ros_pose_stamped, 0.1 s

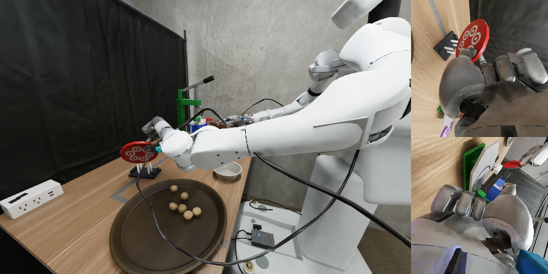R 487 -124 157, 40 90 -16, -86 43 27, 66, tips -28 -119 246, -26 -201 247, -3 -140 142, 17 -141 135, 35 -148 125. L 676 369 187, 87 14 -48, 45 -66 61, 7, tips -54 157 218, -55 173 221, -30 149 127, -9 151 124, 10 157 116. Camera 279 780 407, 33 -88 -34, -94 -35 -1
right_pose: {position: {x: 0.4872, y: -0.1245, z: 0.1574}, orientation: {x: -0.322, y: 0.692, z: 0.423, w: 0.489}}
right_gripper: {position: 0.0663}
right_thumb: {thumb_x: -0.0284, thumb_y: -0.1188, thumb_z: 0.2463}
right_index: {index_x: -0.0264, index_y: -0.2006, index_z: 0.2473}
right_middle: {middle_x: -0.0033, middle_y: -0.1396, middle_z: 0.1417}
right_ring: {ring_x: 0.0168, ring_y: -0.1414, ring_z: 0.1353}
right_little: {little_x: 0.0350, little_y: -0.1476, little_z: 0.1246}
left_pose: {position: {x: 0.6756, y: 0.3688, z: 0.1866}, orientation: {x: 0.769, y: 0.387, z: 0.487, w: 0.151}}
left_gripper: {position: 0.0068}
left_thumb: {thumb_x: -0.0535, thumb_y: 0.1568, thumb_z: 0.2183}
left_index: {index_x: -0.0548, index_y: 0.1732, index_z: 0.2207}
left_middle: {middle_x: -0.0301, middle_y: 0.1493, middle_z: 0.1272}
left_ring: {ring_x: -0.0090, ring_y: 0.1507, ring_z: 0.1236}
left_little: {little_x: 0.0104, little_y: 0.1568, little_z: 0.1159}

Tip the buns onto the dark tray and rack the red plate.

right_pose: {position: {x: 0.4873, y: -0.1245, z: 0.1575}, orientation: {x: -0.322, y: 0.691, z: 0.423, w: 0.489}}
right_gripper: {position: 0.0668}
right_thumb: {thumb_x: -0.0283, thumb_y: -0.1188, thumb_z: 0.2463}
left_pose: {position: {x: 0.6792, y: 0.3663, z: 0.1863}, orientation: {x: 0.770, y: 0.373, z: 0.497, w: 0.142}}
left_gripper: {position: 0.0000}
left_thumb: {thumb_x: -0.0536, thumb_y: 0.1565, thumb_z: 0.2184}
left_index: {index_x: -0.0547, index_y: 0.1731, index_z: 0.2207}
